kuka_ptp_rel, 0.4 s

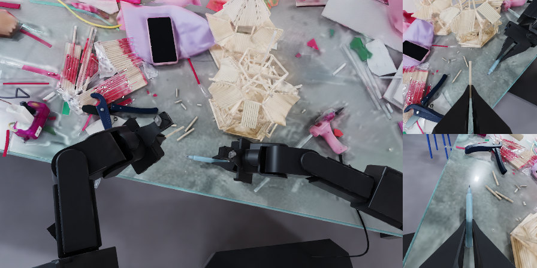R joints -32 -11 60 -66 -11 19 37, 389 268 22, 29 72 -63, 96 -21 21, 11. L joints 17 -56 -5 76 34 -70 -28, 419 404 118, 46 -54 -70, -86 -47 -20, 3. Camera 152 368 699, 42 -9 -90, -10 -99 5

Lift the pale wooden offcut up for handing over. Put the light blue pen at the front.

R: PTP_REL {A1 0.00, A2 -0.01, A3 0.15, A4 0.00, A5 0.00, A6 -0.25, A7 -0.39}
R: GRIP(26.4)
L: PTP_REL {A1 0.34, A2 -0.01, A3 -0.22, A4 -0.20, A5 0.18, A6 -0.13, A7 -0.15}
L: GRIP(0.0)
